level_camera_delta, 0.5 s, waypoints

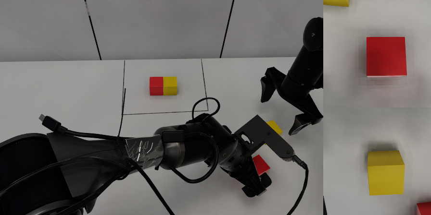R 279 532 394, -8 100 -5, 37 -2 -93, 100. L 173 554 273, 46 86 24, 47 0 -88, 100. Camera 623, -1 79 62, 100 1 0

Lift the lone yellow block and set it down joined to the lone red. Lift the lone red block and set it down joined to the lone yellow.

R494571493487500533500 L543547510500500500500
